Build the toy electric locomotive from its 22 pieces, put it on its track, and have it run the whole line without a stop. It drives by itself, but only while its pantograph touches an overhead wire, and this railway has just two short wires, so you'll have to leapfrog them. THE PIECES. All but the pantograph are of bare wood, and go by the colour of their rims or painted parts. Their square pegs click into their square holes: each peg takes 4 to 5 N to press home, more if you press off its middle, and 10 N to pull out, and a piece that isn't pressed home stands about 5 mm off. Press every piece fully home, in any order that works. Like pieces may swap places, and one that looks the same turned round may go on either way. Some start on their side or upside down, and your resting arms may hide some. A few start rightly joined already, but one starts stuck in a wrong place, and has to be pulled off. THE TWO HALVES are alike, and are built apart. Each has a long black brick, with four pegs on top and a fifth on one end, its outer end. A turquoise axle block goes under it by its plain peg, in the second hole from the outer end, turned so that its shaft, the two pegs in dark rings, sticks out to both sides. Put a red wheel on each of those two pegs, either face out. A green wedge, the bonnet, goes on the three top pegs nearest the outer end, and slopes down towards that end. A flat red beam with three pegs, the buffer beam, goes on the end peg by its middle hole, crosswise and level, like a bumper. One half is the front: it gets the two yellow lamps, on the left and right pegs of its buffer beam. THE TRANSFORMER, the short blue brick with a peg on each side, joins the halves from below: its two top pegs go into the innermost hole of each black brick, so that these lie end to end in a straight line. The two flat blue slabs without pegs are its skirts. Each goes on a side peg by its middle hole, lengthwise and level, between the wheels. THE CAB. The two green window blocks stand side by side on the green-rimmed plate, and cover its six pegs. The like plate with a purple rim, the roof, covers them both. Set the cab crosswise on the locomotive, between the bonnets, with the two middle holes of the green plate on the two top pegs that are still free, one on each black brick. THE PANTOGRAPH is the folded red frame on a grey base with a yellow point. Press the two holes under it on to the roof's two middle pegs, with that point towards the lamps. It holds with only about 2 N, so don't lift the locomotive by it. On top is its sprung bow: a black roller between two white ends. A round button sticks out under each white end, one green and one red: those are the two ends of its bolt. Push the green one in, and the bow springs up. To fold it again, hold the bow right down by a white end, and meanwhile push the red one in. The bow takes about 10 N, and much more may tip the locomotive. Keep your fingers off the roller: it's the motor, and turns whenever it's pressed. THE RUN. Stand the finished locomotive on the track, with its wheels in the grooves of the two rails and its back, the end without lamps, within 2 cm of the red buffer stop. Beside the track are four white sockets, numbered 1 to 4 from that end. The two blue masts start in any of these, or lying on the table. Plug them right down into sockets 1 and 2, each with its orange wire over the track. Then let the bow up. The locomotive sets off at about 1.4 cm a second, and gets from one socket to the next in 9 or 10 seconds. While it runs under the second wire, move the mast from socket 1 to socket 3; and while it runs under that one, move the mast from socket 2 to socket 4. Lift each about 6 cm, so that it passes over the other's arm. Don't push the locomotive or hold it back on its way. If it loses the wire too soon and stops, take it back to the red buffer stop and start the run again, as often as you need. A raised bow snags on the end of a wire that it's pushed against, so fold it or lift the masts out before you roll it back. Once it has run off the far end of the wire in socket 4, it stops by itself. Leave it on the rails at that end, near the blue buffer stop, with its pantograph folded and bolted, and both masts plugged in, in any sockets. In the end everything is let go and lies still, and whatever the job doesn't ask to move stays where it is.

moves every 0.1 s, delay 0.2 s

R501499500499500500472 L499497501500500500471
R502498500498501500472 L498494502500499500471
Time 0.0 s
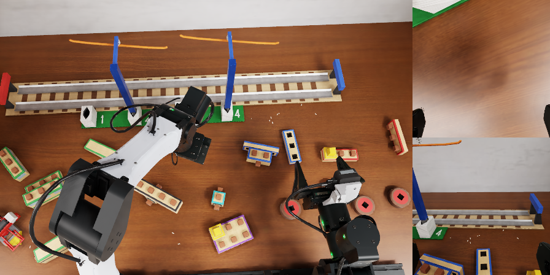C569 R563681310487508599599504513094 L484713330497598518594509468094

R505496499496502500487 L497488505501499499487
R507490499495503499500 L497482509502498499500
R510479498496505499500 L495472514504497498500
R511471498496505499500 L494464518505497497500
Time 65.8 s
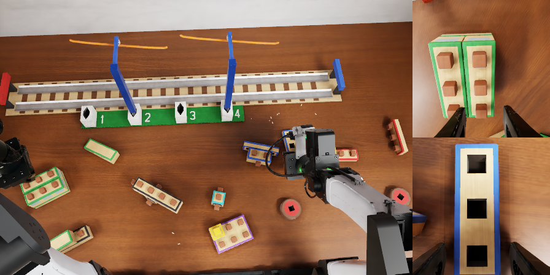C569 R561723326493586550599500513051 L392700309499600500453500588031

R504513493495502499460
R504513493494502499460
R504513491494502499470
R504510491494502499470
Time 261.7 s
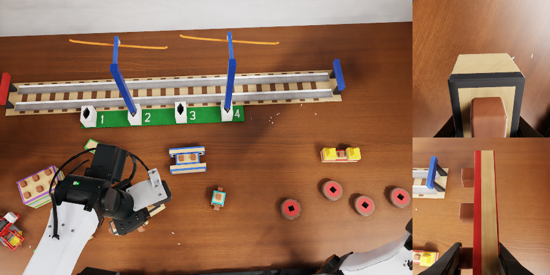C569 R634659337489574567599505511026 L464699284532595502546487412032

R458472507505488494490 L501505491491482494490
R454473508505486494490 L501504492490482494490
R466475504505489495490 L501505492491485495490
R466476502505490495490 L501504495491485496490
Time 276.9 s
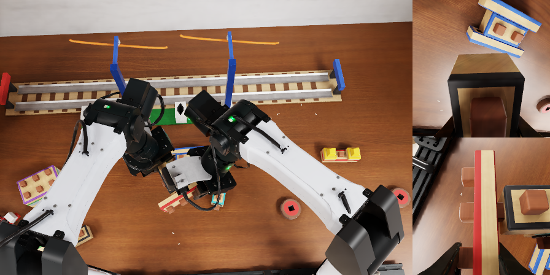C569 R493683293459585466455514588026 L476688311530595498583475550031

R500501530509503499490 L523494480493503488490
R501501532510504499490 L525493478492503487490
R501501535511505498490 L526493476491503486490
R501500534511504499490 L525492477491503487490
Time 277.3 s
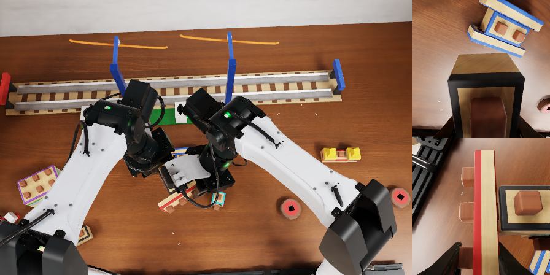C569 R492684294461585464454515587026 L477689310530595497583475550031

R501499533512505499490 L525492477491503487490
R500499533512504499490 L525492477491503487490
R501499533512504499490 L525492477491503487490
R501499533512505499490 L524492477491503487490
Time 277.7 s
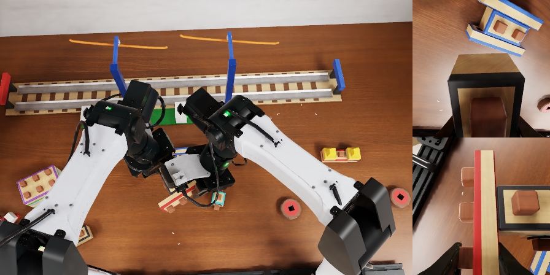C569 R493684294461585463454516587026 L477689310530595497583475549031

R501499533512505499490 L524492477491503487490
R501499533512504499490 L525492477491503487490
R501499533512505499490 L524492477491503487490
R500499533512504499490 L524492477491503487490
R501499533512504499490 L525492477491503487490
R501499533512505499490 L525492477491503487490
R501499533512505499490 L524492477491503487490
R501499533512504499490 L524492477491503487490
R500500500500500500490 L500500500500500500490
hold
R500501502
R500501502 L501500498
R500501502501500500519 L501499499500501500490
R500501502501500500519 L501499499500502500490
R502498503501501501515 L501498500501504500490
R504496502 L500497502502506500490
R506492504500502502500 L500496504503509500490
R508487505500502504500 L500495506504511501490
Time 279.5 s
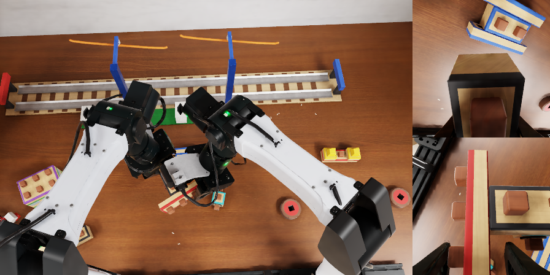C569 R492684295460585464454515587043 L477689309530595496584476548031

R511480508500503507500 L500493508506516501490
R513474510502504509500 L500492509507520502490
R516471513504505510500 L499493509508524503490
R517470512505505510500 L499493513509526504490
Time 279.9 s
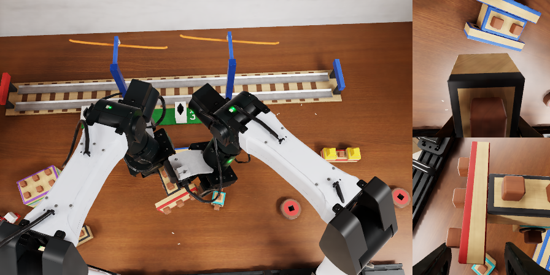C569 R494682296456582463456516588043 L477688309530595496588474540031

R523478513505506507500 L498493516510527504490
R529486516506509504500 L498494516511528504490
R536492516506511501500 L498496515510527504490
R539496516506512499500 L497496515509525504490
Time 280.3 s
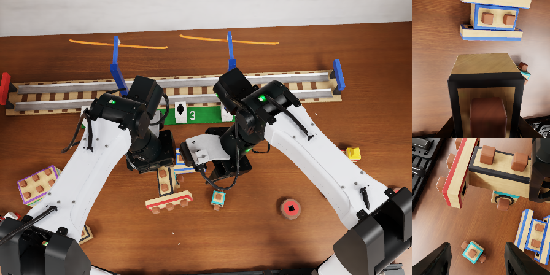C569 R500675303447580472463508593043 L477686310527596494595475516031

R534498513506510498500 L498496514508521503490
R536500512506511496500 L497497514508522503490
R540502512506512496500 L498497514508524504490
R540502511506512495500 L498497516508526504490
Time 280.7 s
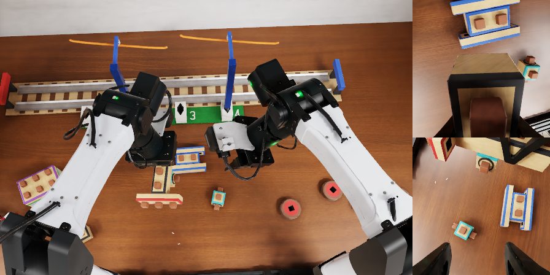C569 R510673309442580484476502597043 L477686311523597494597476492031

R536502508506511495500 L498497516509527504490
R527502504505507495500 L497497516509528504490
R522503501503506496500 L497497515509528505490
R515503499502503496500 L498497516508529505490
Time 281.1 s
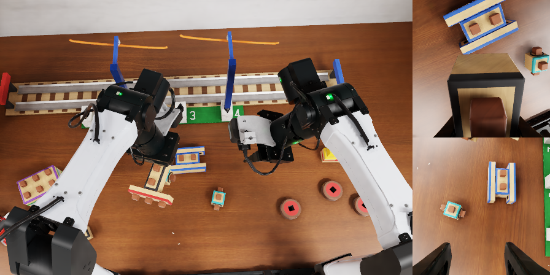C569 R521673314443582497490497599043 L477686313520598494592479468031

R510503497501502497500 L498498516507529505490
R507502497 L497498516507529505490
R506502496 L497498516507528504490
R506501497 L497497515507529504490
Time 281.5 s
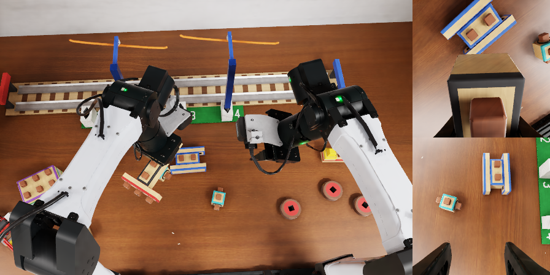C569 R524673315444583500493495600043 L477686315515599494581484443031

R506501496 L498497516507529505490
R506501496 L498501516507529505490
R506501496 L498505516507529505490
R506501496 L497514516506529505490
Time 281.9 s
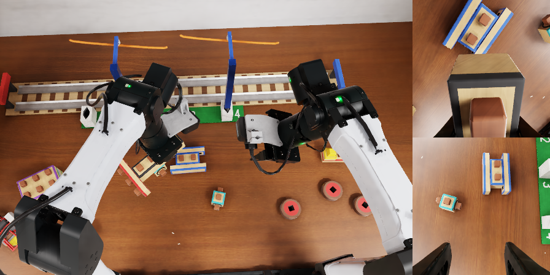C569 R525673315444583500493495600043 L477686316511599495563489423031

R506501496 L498521517506529505490
R505501497 L497529513503528506490
R505502498 L495535508501527507490
R505502498 L495533506501524506490
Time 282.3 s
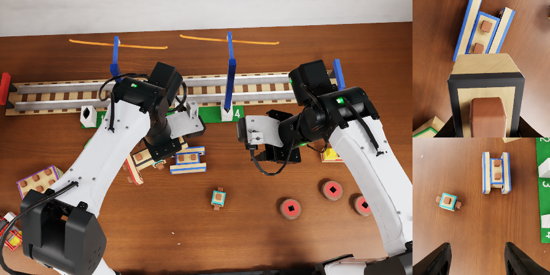C569 R525673314444583501493495600043 L477690320508600498539495408031

R504501498 L494530505501522506490
R503501498 L495520504501515505490
R503501498 L495518504500511504490
R502501498 L496518504501508504490
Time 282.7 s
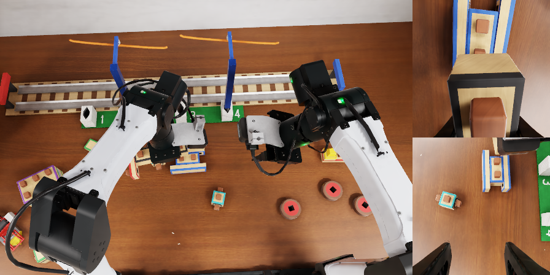C569 R526673314445583501494495600043 L477699321505600498518497402031

R502501498 L496519504500506504490
R502500498 L495518502500505504490
R501500498 L496515503500504503490
R501500498 L496514503500503503490
